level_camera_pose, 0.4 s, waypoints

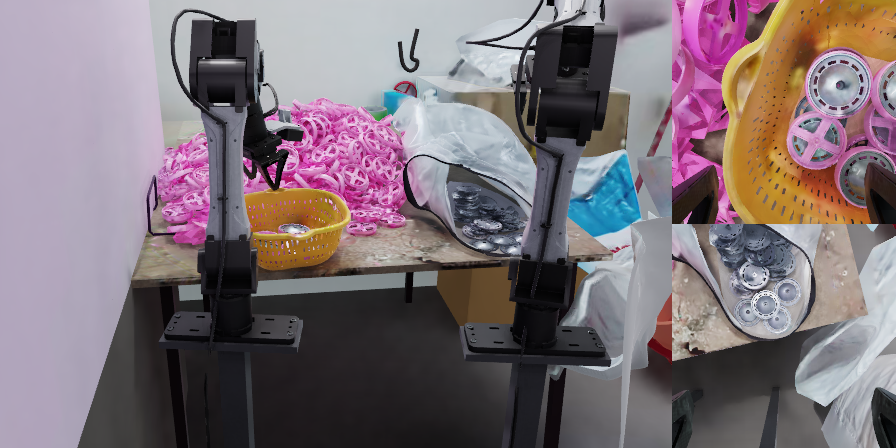R 369 247 1122, 4 90 44, 100 -1 -8, 98. L -142 414 1240, 16 97 16, 64 2 -77, 78. Camera 554, 0 38 92, 100 -1 0
R592562530504590544600499492098 L464604560516597516564502423078

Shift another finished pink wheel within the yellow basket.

L470598546510599511562503422078
